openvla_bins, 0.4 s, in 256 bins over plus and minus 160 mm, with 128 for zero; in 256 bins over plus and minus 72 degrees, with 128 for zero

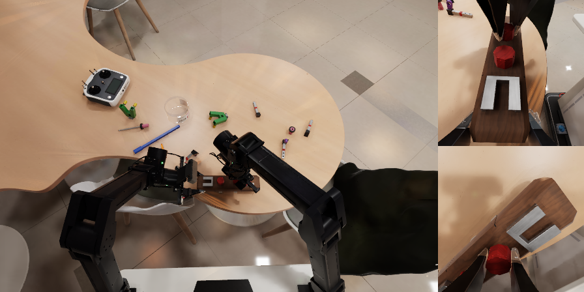R 59 119 847, -1 48 88, 66 66 -36, 24. L -63 133 874, 87 23 43, 0 88 -48, 52. Camera 877, -1 -48 -88

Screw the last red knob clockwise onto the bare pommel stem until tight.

128 128 127 128 128 128 126 128 128 128 128 128 128 190
